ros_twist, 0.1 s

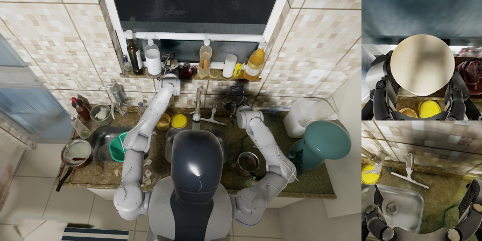R 557 -235 335, 81 13 -57, 16 -99 1, 121. L 728 113 421, 93 3 -38, 3 -100 0, 67. Camera -142 26 1286, 51 3 -86, 4 -100 0

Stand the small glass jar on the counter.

right_twist: {linear: {x: 0.000, y: 0.000, z: 0.000}, angular: {x: 0.00, y: 0.00, z: 0.00}}
right_gripper: {position: 0.121}
left_twist: {linear: {x: -0.055, y: -0.002, z: 0.043}, angular: {x: 0.00, y: 0.00, z: 0.00}}
left_gripper: {position: 0.059}
